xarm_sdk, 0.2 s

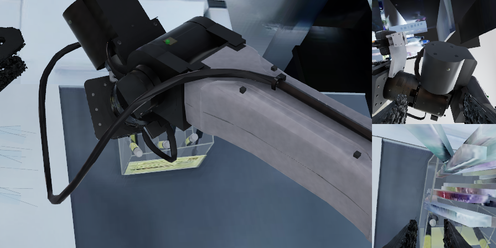R 348 -144 120, 43 -12 -90, 15 -97 20, 26. L 307 -3 279, 38 -92 8, -17 2 98, 50. Camera -8 -2 717, 47 -29 -83, -14 -96 26
right.set_servo_cartesian([348.5, -144.2, 120.1, 167.4, -23.4, 13.7])
right.set_gripper_position(232)
left.set_servo_cartesian([306.8, -2.7, 279.1, 85.2, -8.7, 23.2])
left.set_gripper_position(455)

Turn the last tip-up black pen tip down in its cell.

right.set_servo_cartesian([354.9, -145.6, 120.4, 166.0, -25.5, 12.3])
right.set_gripper_position(235)
left.set_servo_cartesian([306.8, -2.7, 279.3, 85.1, -8.7, 23.2])
left.set_gripper_position(466)
